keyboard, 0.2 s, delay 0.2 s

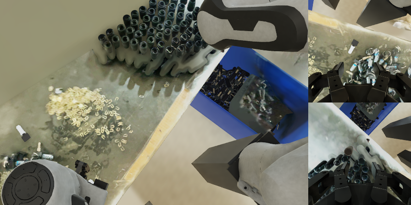R 173 760 374, -1 100 1, 8 1 -100, 45. L -185 737 -68, -5 99 -11, -35 -12 -93, 60. Camera 892, 0 98 20, 100 0 0

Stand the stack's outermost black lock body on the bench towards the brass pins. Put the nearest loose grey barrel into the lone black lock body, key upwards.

R> d4 f13 w11 e3 x6 L> d5 f14 s1 k1 e5 x1
